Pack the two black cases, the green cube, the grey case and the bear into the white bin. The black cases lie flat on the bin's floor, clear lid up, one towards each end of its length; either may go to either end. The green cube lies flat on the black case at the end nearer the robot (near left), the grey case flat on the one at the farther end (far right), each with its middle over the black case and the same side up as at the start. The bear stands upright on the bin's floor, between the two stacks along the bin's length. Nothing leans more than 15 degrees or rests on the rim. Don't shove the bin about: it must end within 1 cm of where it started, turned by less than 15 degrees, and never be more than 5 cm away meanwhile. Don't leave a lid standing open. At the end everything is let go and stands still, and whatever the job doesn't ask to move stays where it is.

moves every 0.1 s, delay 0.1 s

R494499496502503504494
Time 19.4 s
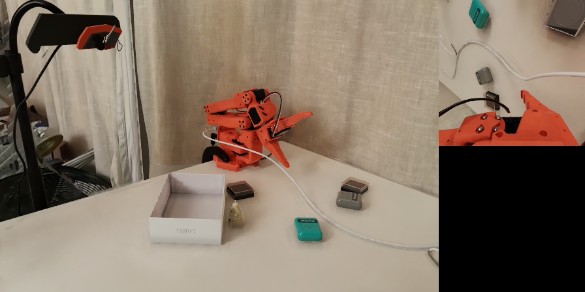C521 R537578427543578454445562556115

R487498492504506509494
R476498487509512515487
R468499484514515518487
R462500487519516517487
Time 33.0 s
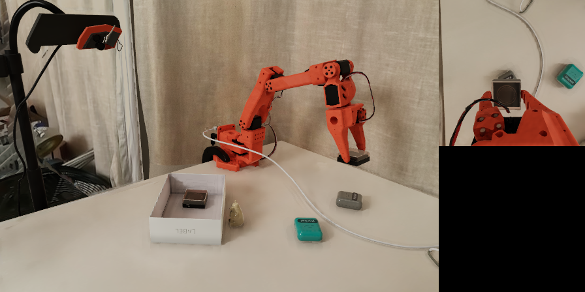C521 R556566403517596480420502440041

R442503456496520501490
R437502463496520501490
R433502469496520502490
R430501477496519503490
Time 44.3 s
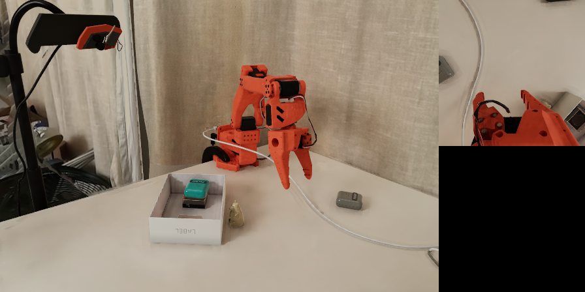C521 R533573392508597477426490433052

R560507520498471500505
R554513524498474499500
R535517518499482500500
R518520512500490500500
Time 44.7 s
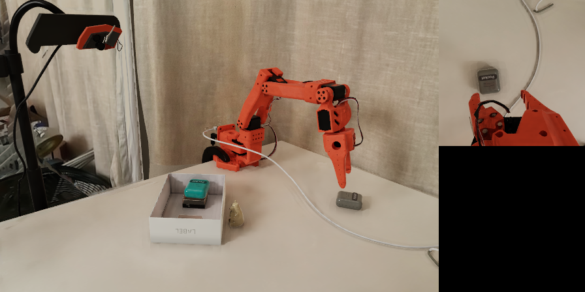C521 R556577400516597480457489410057

R507513506500496500500
R504504505
R503500501
R502500502
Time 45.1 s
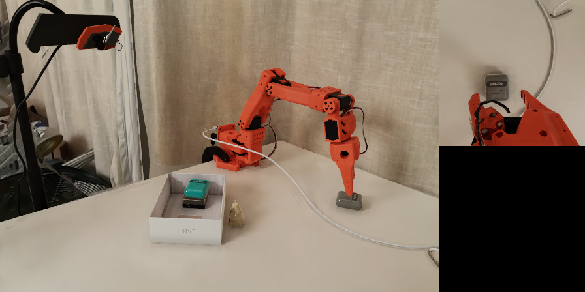C521 R559581402517597481462489408057

R502500502
R503500501
R502500501
hold
hold
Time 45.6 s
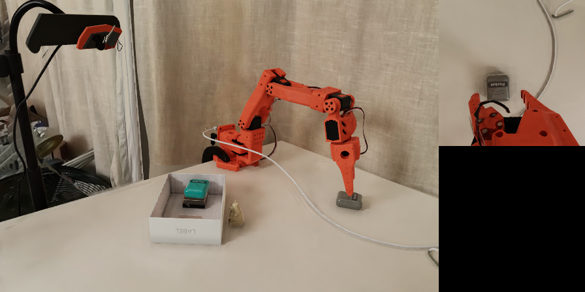C521 R559581402517597481462489408057

R501508501
R501517501
R499521502
R499521502
R500511504501499501493
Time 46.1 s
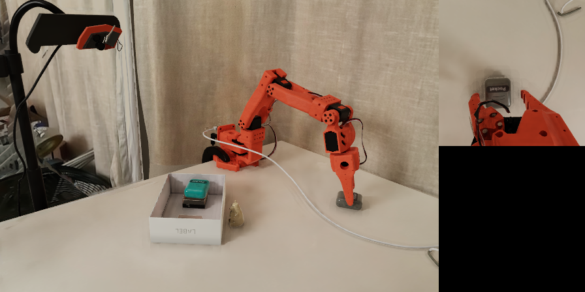C521 R560587402518596480463488408057

R502502506501498501493
R502499504500499500487
R499501502500500500487
R499500501500500500487
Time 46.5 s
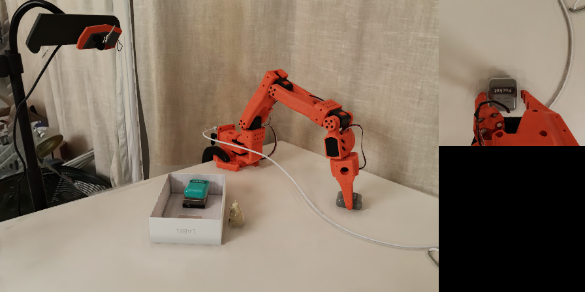C521 R560589404518597481465488407046

R500500500500500500487
R500500500500500500487
R499500500500500500493
R500499500500500500493
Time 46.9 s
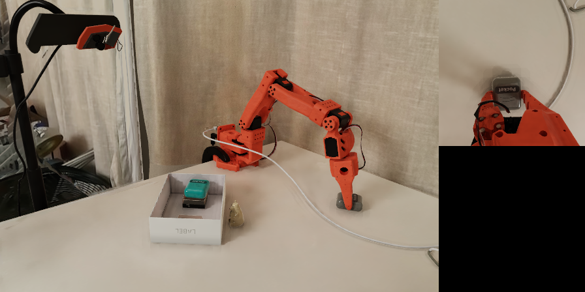C521 R560590404518597481465488407039

R500489500500500500493
R500478499
R499473496499502499490
R496474494499503499490
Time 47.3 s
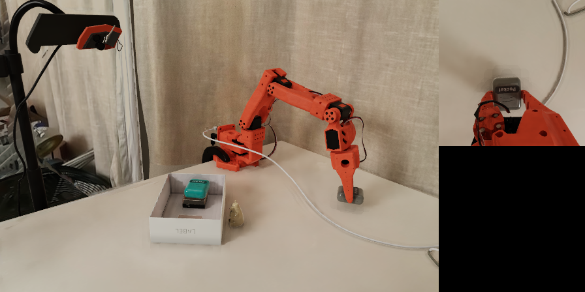C521 R560585404518597481465488407039

R496485495
R498494496
R498498497
R497499498
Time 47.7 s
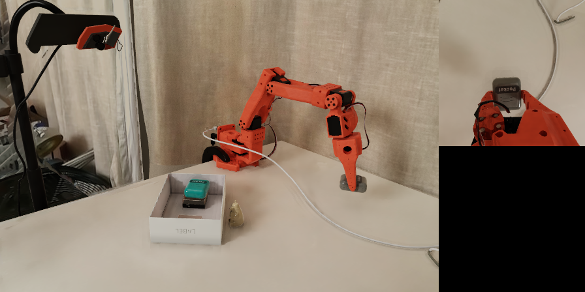C521 R560579403519596480464488407039

R497500498
R498500498
hold
hold
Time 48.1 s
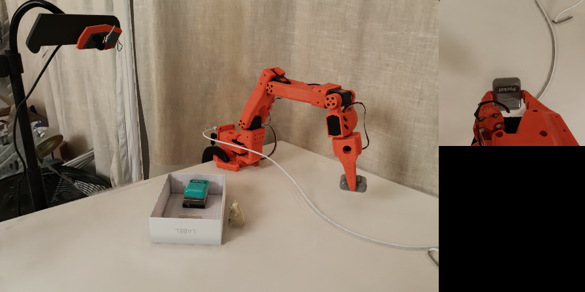C521 R560579403519596480464488408039

hold
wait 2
R494492495501504500490
R489484490501507500490
R474479476499517499490
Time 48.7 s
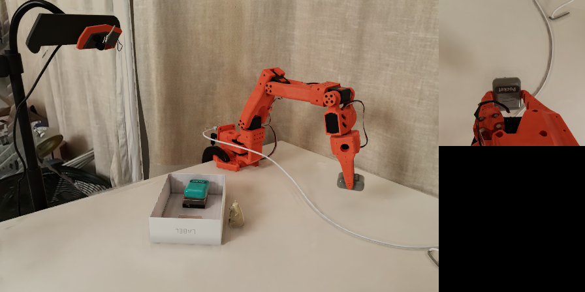C521 R558577402517597480461488409039

R460480466499524498490
R447487463498529498490
R442495466498532497490
R437499473498533498490
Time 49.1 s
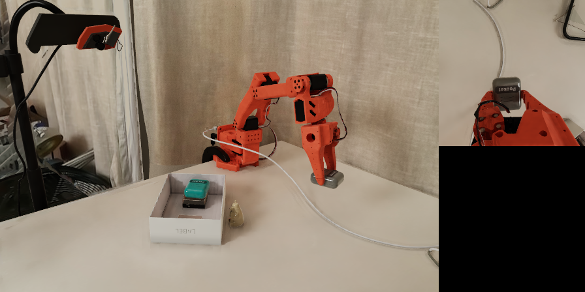C521 R539570388511596473432488428039

R436500478497531498490
R433500486497531498490
R431500492497531499490
R432507500498531499490
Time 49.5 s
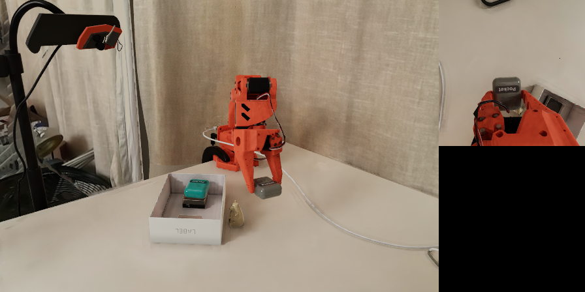C521 R511570381499595469407488465039

R434513506500530498490
R448525510504524498490
R462532508505518497490
R482531507505510497490
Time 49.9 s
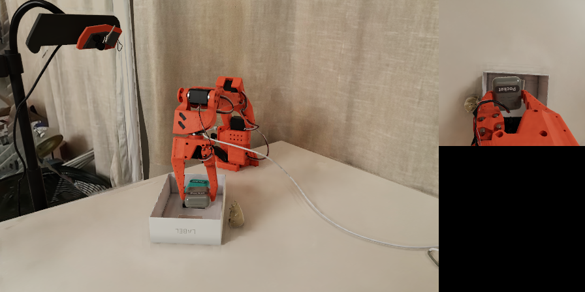C521 R487577383490596473400490502039

R493521502501504499490
R499507499
R500502499
hold
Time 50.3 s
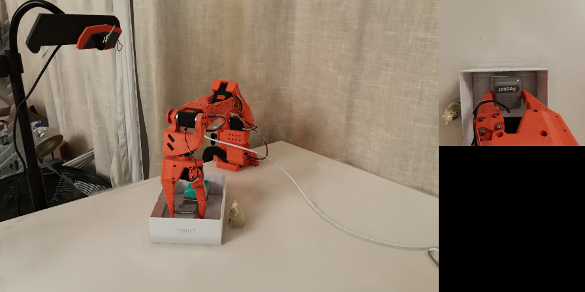C521 R483584384490597477401492507039

hold
R500501500500501500514
R500501500500501500512
R500501500500501500510
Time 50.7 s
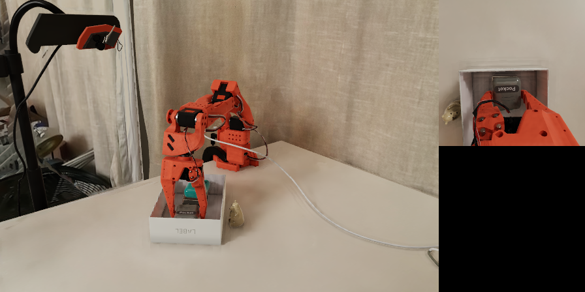C521 R483584384490597477401492507045

hold
hold
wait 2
R499490500500501500500
R498481500499503500500
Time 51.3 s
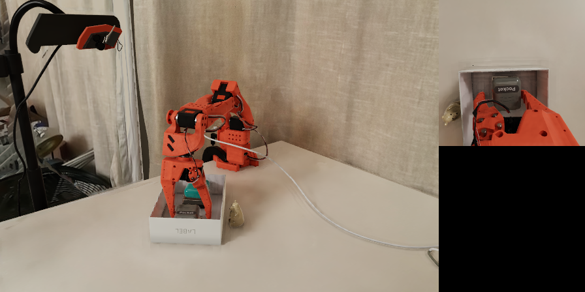C521 R483584384490597477401492508050

R510476500498519495500
R522477501499534489500
R529484503501540488500
R531491505503544487500
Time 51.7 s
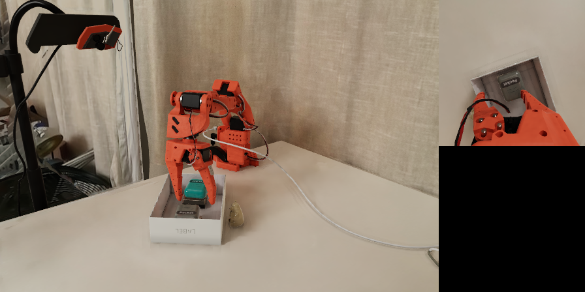C521 R487576385492597478411503546050

R530498509505546488495
R530499509506546490495
R529500510506544492495
R527501511506542494500
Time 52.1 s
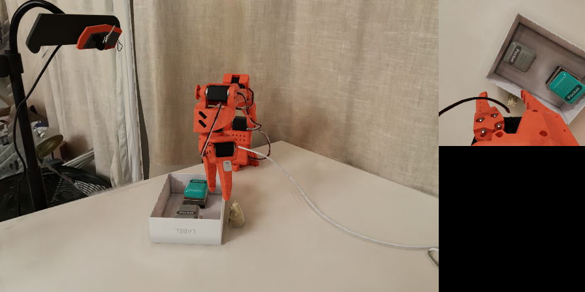C521 R499575388497599488465510593046

R519502509505531496500
R514503506504520498500
R508501503502509499500
R505500501
